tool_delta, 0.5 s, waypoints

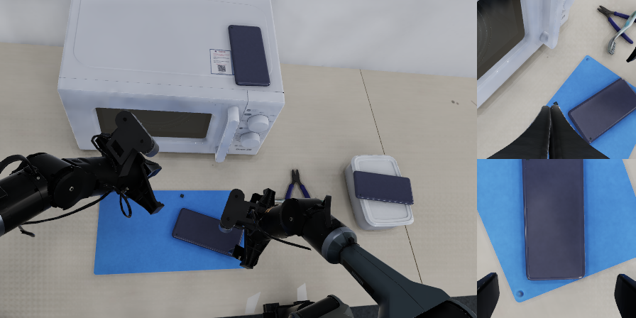R 170 774 208, -26 96 11, 32 -2 95, 90. L -22 653 282, 53 73 43, 64 -2 -77, 0. Camera 867, 19 88 43, 98 -21 0

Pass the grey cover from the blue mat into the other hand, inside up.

R501497502502499498499 L500501498499500499500
